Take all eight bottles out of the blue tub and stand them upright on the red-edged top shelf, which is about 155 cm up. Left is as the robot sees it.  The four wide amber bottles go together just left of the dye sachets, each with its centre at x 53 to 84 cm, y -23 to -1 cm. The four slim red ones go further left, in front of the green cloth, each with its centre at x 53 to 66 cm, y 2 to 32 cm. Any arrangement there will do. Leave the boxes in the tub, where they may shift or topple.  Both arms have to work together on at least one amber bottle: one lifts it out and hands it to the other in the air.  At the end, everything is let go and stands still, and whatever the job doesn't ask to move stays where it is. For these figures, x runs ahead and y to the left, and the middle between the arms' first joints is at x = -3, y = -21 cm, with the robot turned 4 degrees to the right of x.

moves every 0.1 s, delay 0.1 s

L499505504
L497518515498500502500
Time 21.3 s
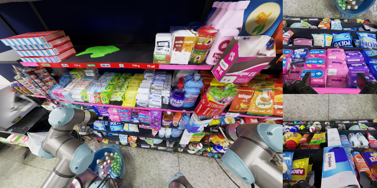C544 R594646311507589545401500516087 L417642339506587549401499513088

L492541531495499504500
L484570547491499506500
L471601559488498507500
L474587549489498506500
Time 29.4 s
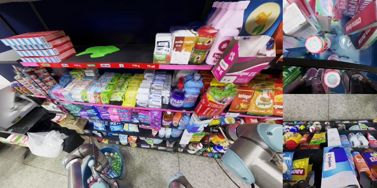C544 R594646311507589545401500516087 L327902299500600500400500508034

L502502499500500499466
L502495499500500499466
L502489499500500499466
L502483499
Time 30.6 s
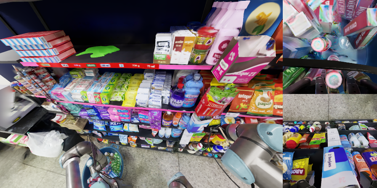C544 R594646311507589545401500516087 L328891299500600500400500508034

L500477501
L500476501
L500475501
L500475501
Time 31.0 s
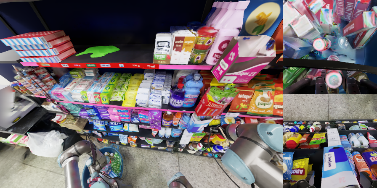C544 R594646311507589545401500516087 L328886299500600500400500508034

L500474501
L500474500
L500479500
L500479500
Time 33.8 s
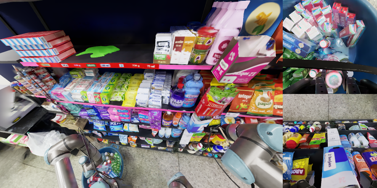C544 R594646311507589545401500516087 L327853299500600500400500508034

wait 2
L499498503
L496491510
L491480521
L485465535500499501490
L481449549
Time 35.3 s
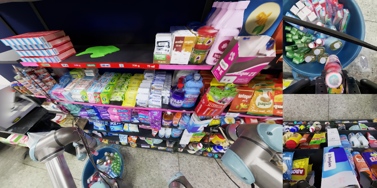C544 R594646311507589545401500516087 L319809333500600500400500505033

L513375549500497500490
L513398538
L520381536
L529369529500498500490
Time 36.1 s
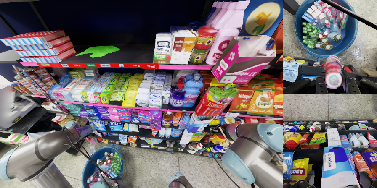C544 R594646311507589545401500516087 L329755349500600500400500501033

L539390493
L544388484500498500490
L549382474500498500490
L539408477
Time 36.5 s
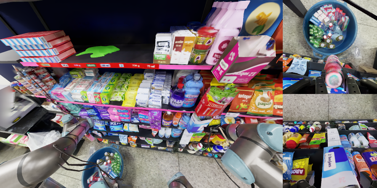C544 R594646311507589545401500516087 L338727347500600500400500500033

L540412471500498500490
L539419467
L539423463500498500490
L537430462
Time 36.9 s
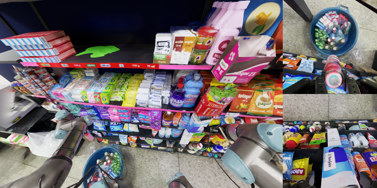C544 R594646311507589545401500516087 L348706340500600500400500498033

L531442466
L523458473
L515473482
L508485490
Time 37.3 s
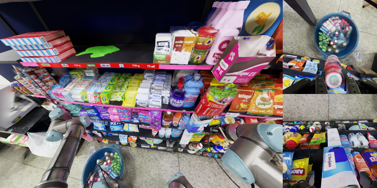C544 R594646311507589545401500516087 L355693332500600500400500497033

L504492495
L502496498
L501498499
hold
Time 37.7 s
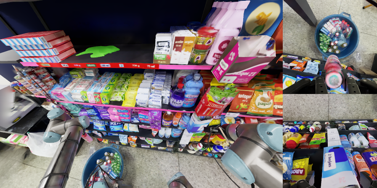C544 R594646311507589545401500516087 L356691331500600500400500497033

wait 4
R498501500500499499500
R492503501499494497500
R482507502498487493500
R471512502496479489500
R459516502495470484500
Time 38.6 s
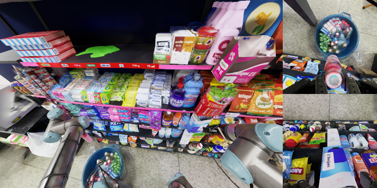C544 R592647311507589545401503509087 L356691331500600500400500497033

R447520501494461480500
R437524499493453475500
R429526496493446471500
R423528491493440468500
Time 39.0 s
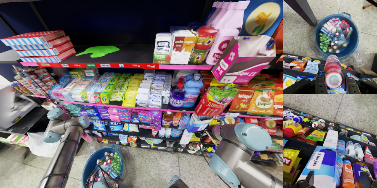C544 R579652311508590543405520476087 L356691331500600500400500497033

R418529486494435465500
R415529481495431462500
R415528475497428460500
R416527470498427458500
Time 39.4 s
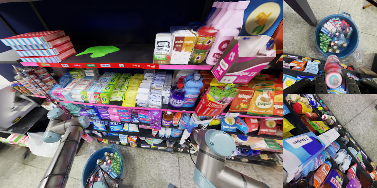C544 R559659308511589543441541430087 L356691331500600500400500497033

R418525464500426458500
R422523460502427457500
R427521456504429458500
R433519454506432459500
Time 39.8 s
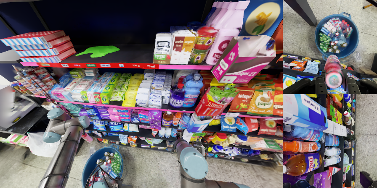C544 R539665300513585551509550414087 L356691331500600500400500497033

R439516452507435460500
R446514452509439462500
R453512453509444465500
R460510456510450469500
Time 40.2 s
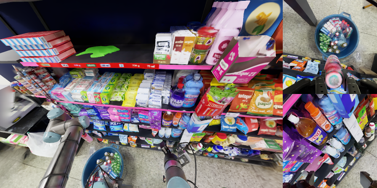C544 R525669288509578562566542438087 L356691331500600500400500497033

R467509460510457473500
R474507465509464477500
R481505471508471482500
R487504479506479487500
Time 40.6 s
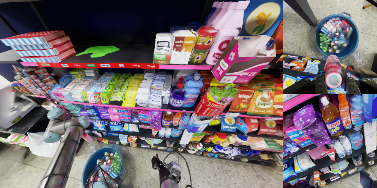C544 R517671279502571570591528468087 L356691331500600500400500497033

R492502486504487491500
R496501492502493495500
R498501496501496497500
R499500498
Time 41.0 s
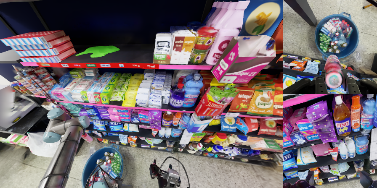C544 R515671276499569572595523479087 L356691331500600500400500497033

hold
hold
hold
R498499502
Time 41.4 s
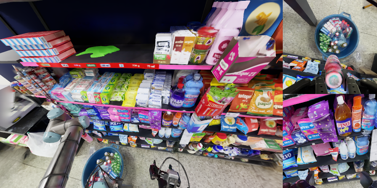C544 R515671276499569572596522481087 L356691331500600500400500497033

R492497505500499501500
R483493511500497502500
R471488518501494504500
R457483525501491505500
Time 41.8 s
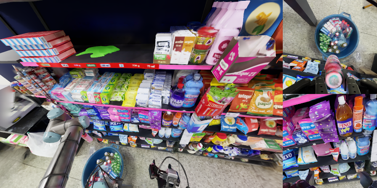C544 R512670277497569573596523482087 L356691331500600500400500497033

R444479533502488506500
R431476541503486507500
R419474549504483508500
R408474555505481509500
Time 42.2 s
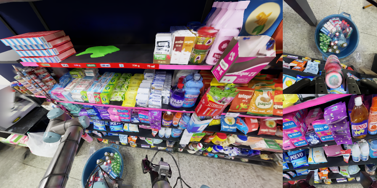C544 R501666284488567573596527491087 L356691331500600500400500497033

R398475561507478509500
R389478566509476509500
R413485552507481507500
R409489554508480507500
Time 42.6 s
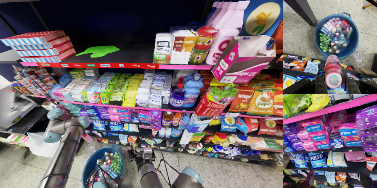C544 R477660297470562573594534509087 L356691331500600500400500497033

R404495555510479508500
R393501560512476508500
R385509562515473509500
R410510548512479507500
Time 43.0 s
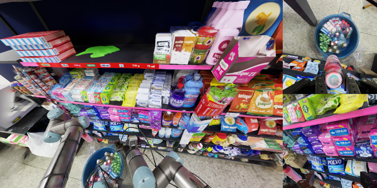C544 R451658313452552570587538531087 L356691331500600500400500497033

R411518546514478507500
R412527543516477507500
R408538541518475507500
R407550537521473507500
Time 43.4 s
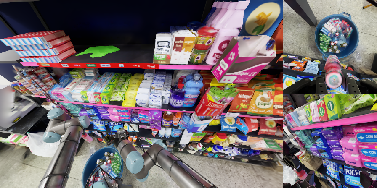C544 R428663324436541565576538552087 L356691331500600500400500497033

R412560529522473507500
R420570520524474507500
R431577510524475507500
R442583501524476507500
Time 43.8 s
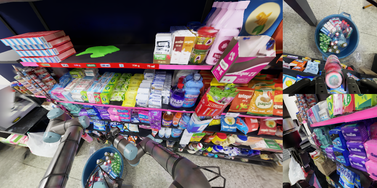C544 R407677331420525555560530574087 L356691331500600500400500497033

R453586492524477506500
R464586484523479506500
R474584479522481505500
R482579475520484504500
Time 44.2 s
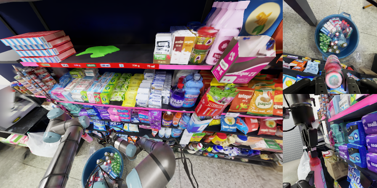C544 R396697328410511542543516589087 L356691331500600500400500497033

R488572474518486504500
R493563475515488503500
R496551478512491503500
R499538484508493502500
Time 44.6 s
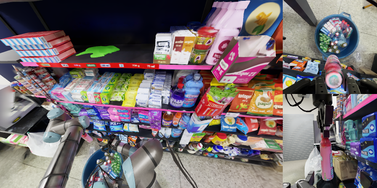C544 R393713322405503532532504595087 L356691331500600500400500497033

R500525490505496501500
R501515495503498500500
R501509498
R501505500
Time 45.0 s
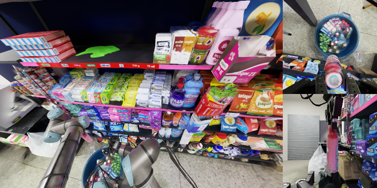C544 R392718320404500529529500596087 L356691331500600500400500497033

R500503501
R500502501
R500502501
hold
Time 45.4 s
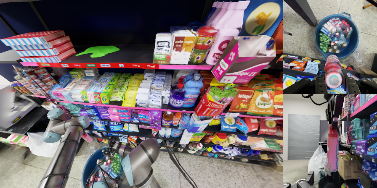C544 R392719319404501529529499596087 L356691331500600500400500497033

hold
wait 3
R496500502
R483502508
R465504516
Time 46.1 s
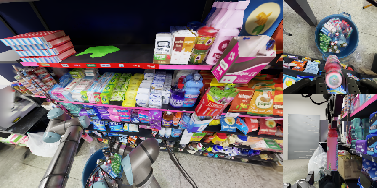C544 R392719320404501529529500596087 L356691331500600500400500497033

R444505523
R426505528
R413503529
R408500525
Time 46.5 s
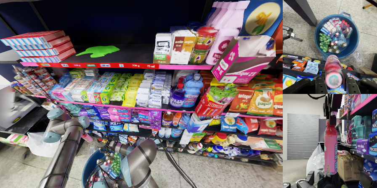C544 R378721326404501529529500596087 L356691331500600500400500497033

R410497520
R421495513
R439495508
R459496504
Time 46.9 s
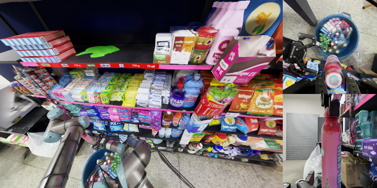C544 R360720331404501529529500596087 L356691331500600500400500497033

R476498501
R487499500
R494500499
R497500499
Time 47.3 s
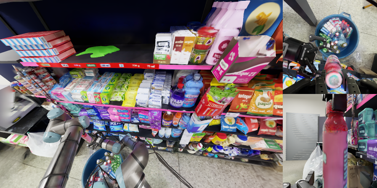C544 R352720332404501529529500596087 L356691331500600500400500497033

hold
hold
R500499499500500500460
R500499500500500500460
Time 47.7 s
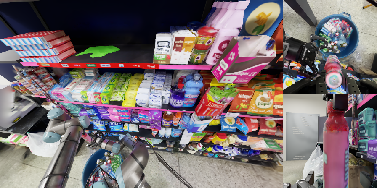C544 R352720332404501529529500596087 L356691331500600500400500497033

R500499500500500500460
hold
R501499500500500500460
R501499500500500500460
